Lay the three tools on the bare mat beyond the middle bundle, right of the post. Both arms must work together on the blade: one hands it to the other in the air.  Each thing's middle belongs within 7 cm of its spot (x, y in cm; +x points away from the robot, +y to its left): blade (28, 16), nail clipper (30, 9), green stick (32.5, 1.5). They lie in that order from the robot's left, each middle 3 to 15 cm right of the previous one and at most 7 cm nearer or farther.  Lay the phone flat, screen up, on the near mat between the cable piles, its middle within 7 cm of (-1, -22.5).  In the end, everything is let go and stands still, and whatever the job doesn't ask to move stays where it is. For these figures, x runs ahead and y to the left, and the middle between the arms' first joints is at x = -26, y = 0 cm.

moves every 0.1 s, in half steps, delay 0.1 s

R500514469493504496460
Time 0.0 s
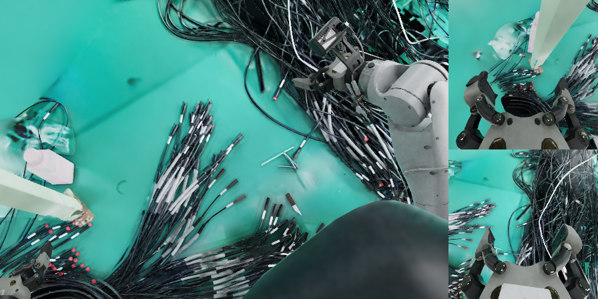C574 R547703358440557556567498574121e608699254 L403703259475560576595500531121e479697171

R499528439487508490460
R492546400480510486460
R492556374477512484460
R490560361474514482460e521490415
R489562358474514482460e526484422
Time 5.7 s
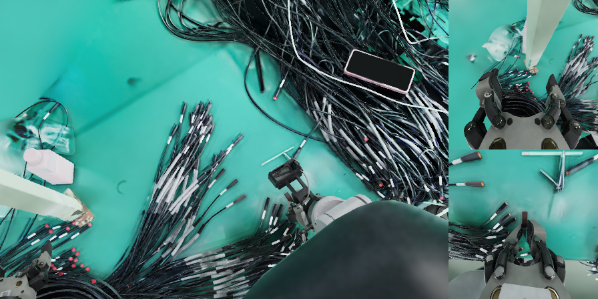C574 R542747287470591529582509556009e610689209 L409703260484556581597496522084e480697169

R464412506511464548492 L593500504520536486460e496486425
R449434507511464548492 L605504507520542486461
R442452503509464547492 L604502513521540485477
R436456506510462550492 L604500518521540485490e483486462
R434458505510462550492 L603500527521540485500e470486468
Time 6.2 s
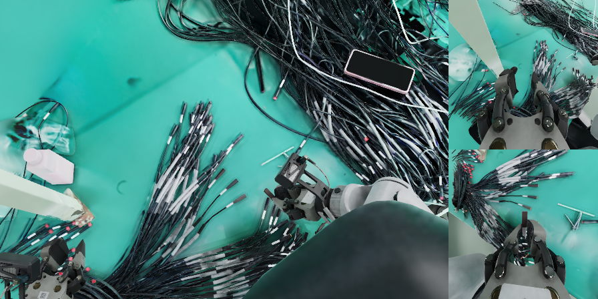C574 R527728287424563516546536581009e621686214 L434700263520538590597483486026e479694157

R433458507510462550492 L602504528518542485500
R431458506508462549492 L601498534520542486500
R429456506508462549492 L596492541523540486500
R427454505510462550492 L597504540517542487500
R424454506509462552492e480524635 L599508541516544489500e357436533
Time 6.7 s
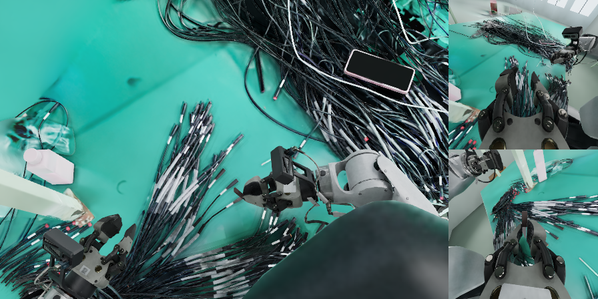C574 R511717286404525490501541591009e620694230 L457697272552515584585478451025e466689151

R427456505509462552492e510492694 L592504541518542490500e372440566
R436468501511460544492 L584506539517538491500
R447474499511462539492e476444716 L568506534513532494500
R452478502512466535492e444440688 L555502528509526496500e452468583
R468488507511474525492e442452633 L535502519505516499500
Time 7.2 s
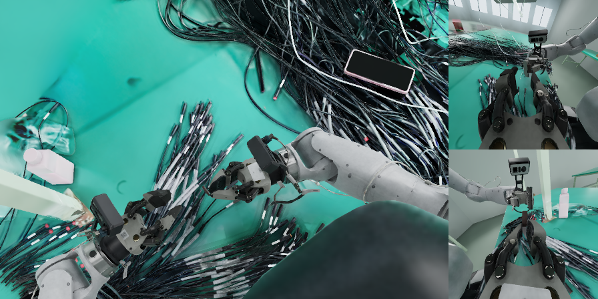C574 R493704285410481461457525587009e615692270 L481696283579493561559481422025e439677168

R479494508510482515492e451466582 L522504513504510500500
R487498506505492503492 L512502507503506499500e491492523
R495498501 L505500503e491490511
hold
hold
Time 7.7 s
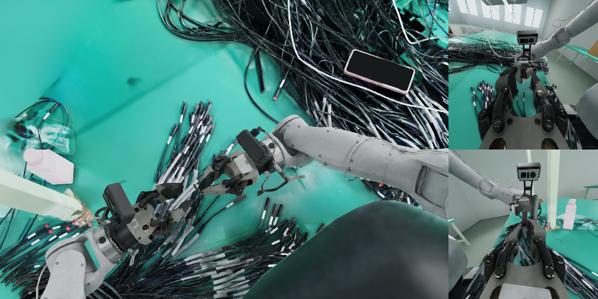C574 R489703286417474451446518583009e607686287 L485697285583492555553483417025e435674176

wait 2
L511498509
L522496518
L529494517
L526494515e488486521
L516496508501500498476e485482517
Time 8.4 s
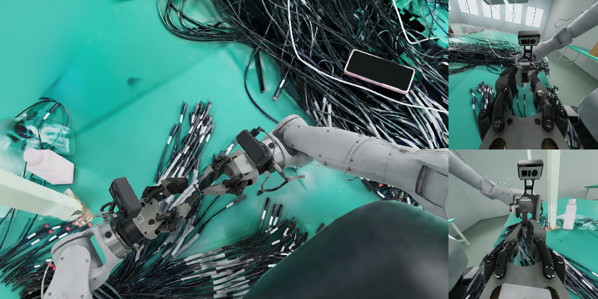C574 R489703286417475451446518582009e607686287 L488696287583492556554483418025e436675178

L505500499500502500476
L501502498500502500488
L500502500499500502492
L500502500499500502492
L500502500500500500492
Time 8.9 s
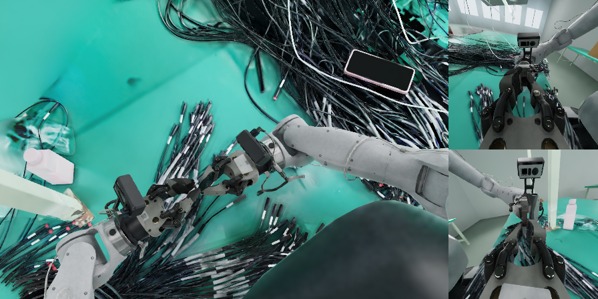C574 R489703286417475451446518582009e607686287 L490696288583491556554483417009e434672180

hold
hold
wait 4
R500500500500500500514
R500500500500500500510
R500500500500500500508
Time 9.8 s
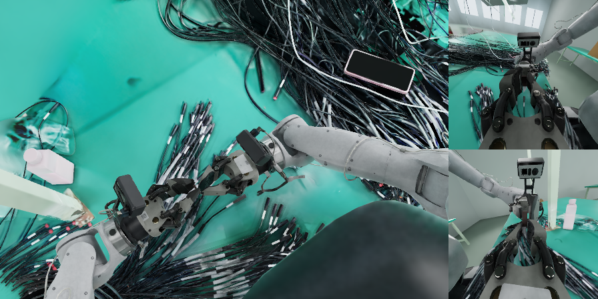C574 R489703286417475451446518582014e608686287 L490696288583491556554483417009e434672180

hold
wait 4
R522508513 L485502494497498501492
R546514528501502498500 L470506487495498504492
R551528535502516473500 L457520498483490509492
R547532530501526452500 L454528514474482512492e469458486
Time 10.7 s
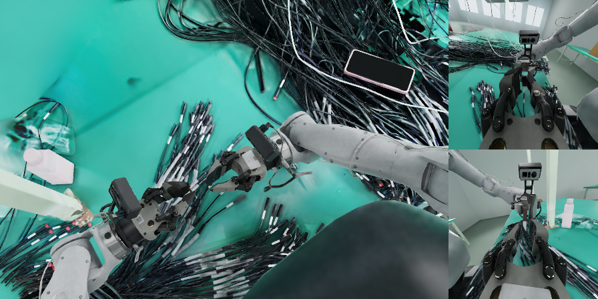C574 R494704289417474451446517583018e610685288 L487697287583493556554482418009e433671179

R544526517500528446500e604414518 L454534519468480518492e467452489
R535524512502530443500e585412518 L452538518463480520492
R532522505503528441500 L451534520463480520492
R529516506502528443500 L450536521463480520492
R526516506501530444500 L449534523465478519492
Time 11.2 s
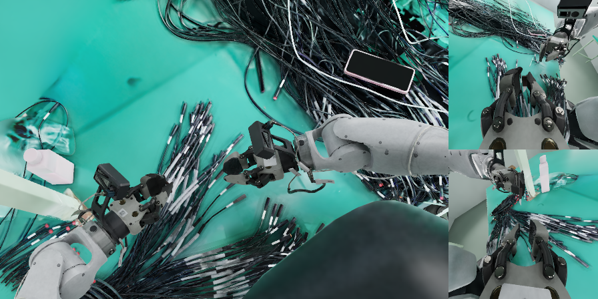C574 R502712297405525481491535593018e632666291 L474708293567528569574468440009e426661176

R523512509501530444500 L450536521465478519492
R521510508501530444500 L451536520464478518492
R518506509501530447500 L452534522464478518492
R513506505501528447500 L455532524464480518492
R510508506501528447500 L452534525464478518492
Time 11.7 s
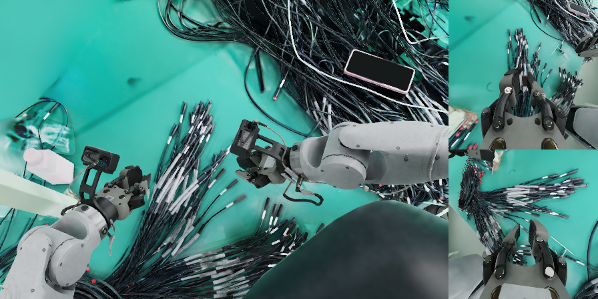C574 R510719301431572507538526589018e631662294 L460718298545561565589467469009e424657182

R513510510503520448500 L451534527464478518492
R517516515503508444500e401514545 L454534526464478518492
R526526527507478457500e446494533 L451532527464478518492e520504572
R524528530507450476500 L452534525464480518492e527504579
R541538534505442484500 L454536526466478517492
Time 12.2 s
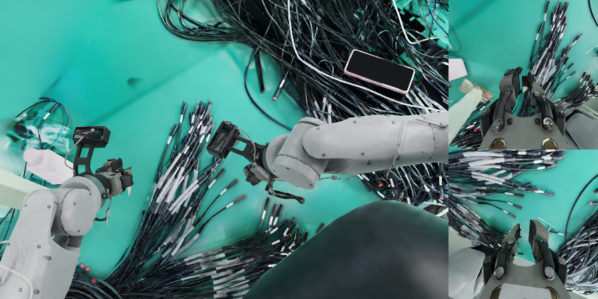C574 R517725305469594513543502590018e615665302 L447729304520587546598478499009e427657198

R540534531501438494500 L457540525468480518492
R542534532500438496500 L464550521473484514492
R543534533500440496500 L469556521478486513492
R542544532499442497500 L473562514479488511492
R543558533502444497500 L480562514483490509492
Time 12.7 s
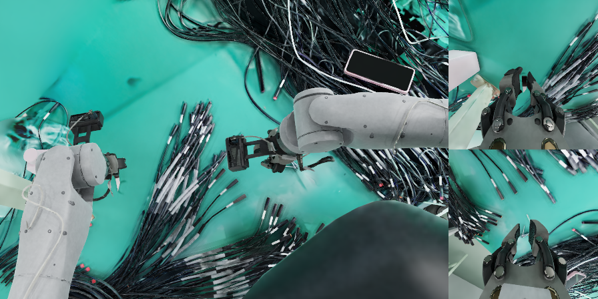C574 R525733311471595495483500599018e620660303 L437741309502597525598493518009e438657218

R543570530502456497500 L482554510487492506492
R537574524499466497500 L484548507490494506492
R527558514498478496500 L488532504495494504492
R516538508499490497500 L493520503496496502492
R506518501 L496510500e534500521
